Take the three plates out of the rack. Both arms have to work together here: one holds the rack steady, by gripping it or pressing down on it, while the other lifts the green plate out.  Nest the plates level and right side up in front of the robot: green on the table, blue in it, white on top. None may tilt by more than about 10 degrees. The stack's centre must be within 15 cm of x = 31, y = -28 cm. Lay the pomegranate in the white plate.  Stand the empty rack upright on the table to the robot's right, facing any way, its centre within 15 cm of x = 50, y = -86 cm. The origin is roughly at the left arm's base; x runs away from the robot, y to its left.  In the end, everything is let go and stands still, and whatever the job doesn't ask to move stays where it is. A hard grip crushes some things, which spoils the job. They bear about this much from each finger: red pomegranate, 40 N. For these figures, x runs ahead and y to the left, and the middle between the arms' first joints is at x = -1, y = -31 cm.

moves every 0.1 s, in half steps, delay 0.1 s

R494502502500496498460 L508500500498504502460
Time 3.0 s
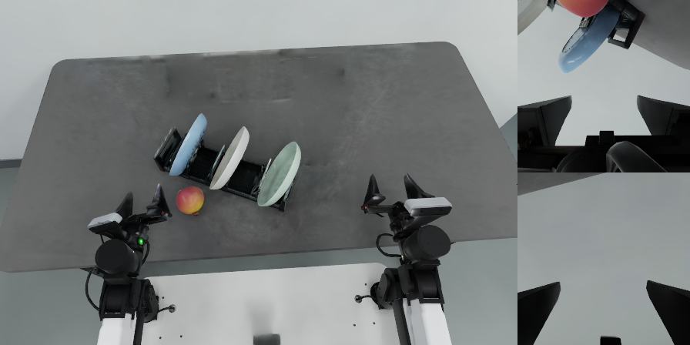C562 R577667339490500600403477490088 L431674334503506600409542500087

R488504501498492496460 L516498501496508502460
R472508505498482494460 L536494502490516506466
R456512506496472490460 L552490502488524507485
R444516507497464486464 L564490503483530511494
R436516509497460484479 L570490501479532513500
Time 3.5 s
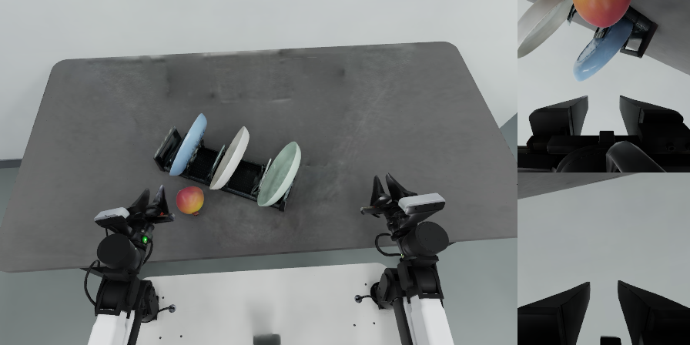C562 R573669340480504598404481481020 L439673334515513598409540508040

R432514509499456484495 L574488501479534513500
R432512507501456484500 L574490501479536513500
R432508505501456484500 L574492501479536513500
R434508507501456484500 L576490501479536511500
R434508507501456484500 L576490501479536511500
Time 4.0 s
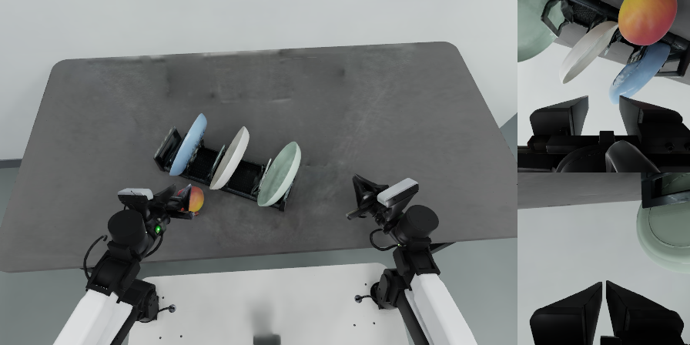C562 R558676343451514586413489452004 L456671334539532586411535527040

R434510507501456486500 L576490501481536511500
R434510505501456486500 L576490499481538511500
R434512505501456484500 L576490499479538511500
R434514505501456484500 L576490497479538511500
R436518505499456486500 L576492497479538511500
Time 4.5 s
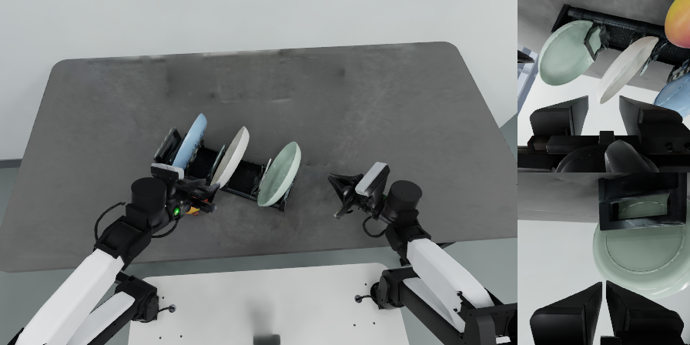C562 R543680345428525564433496426004 L474669335558550565418535546040

R436520503497458486500 L576492497479538511500
R436522501497458486500 L576492497479538511500
R440522501497462488500 L574492495479538511500
R446522502496468490500 L574494495479540511500
R460516500498478494500 L568494493479538511500
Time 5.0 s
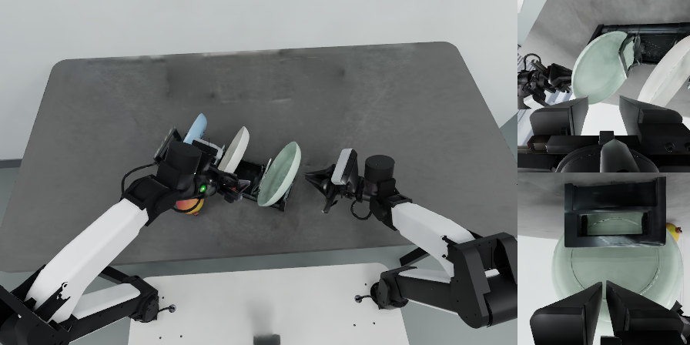C562 R529685347415535540458500409004 L492666336568564536431538562040

R474512499498488496500 L558496493482532509500
R482506497498492498500 L546498492486526507500
R490504498 L526502493492516504500
R494504498 L522504495494512504500
R496504498 L524502497494512504500
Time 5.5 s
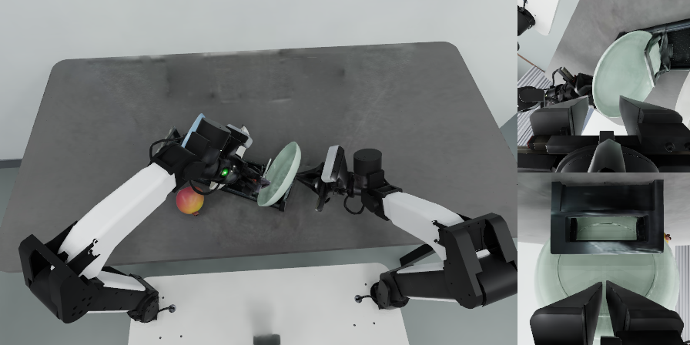C562 R525686348414538533464500407004 L503665335569571515442542570040

R496502498 L526504497494512504500
R496502498 L520504497494510502500
R496502498 L518504499496510502500
L514502499496508500500
L514504497496506500500
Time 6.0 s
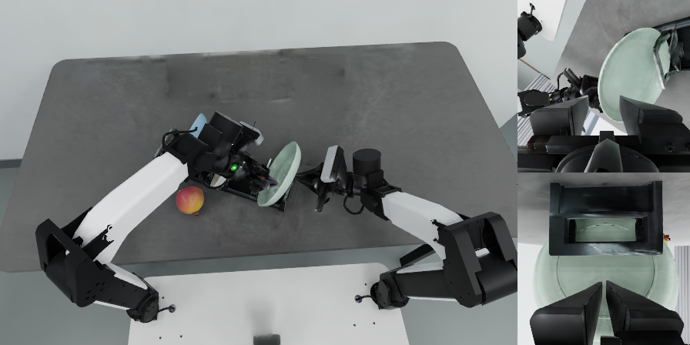C562 R524687348414538533465500406004 L508666335568573508445543572040

L516506497498506502500
L516508499498506502500
L510506500
L504504500
L504502500
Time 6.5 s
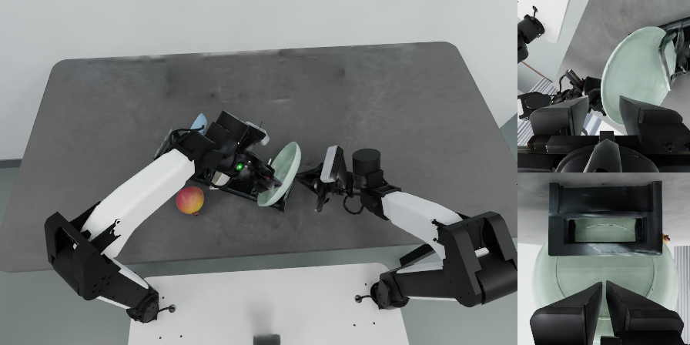C562 R524687348413538532465500406004 L510666335568573506447544573040

L504502500
L504502500
hold
hold
hold
hold
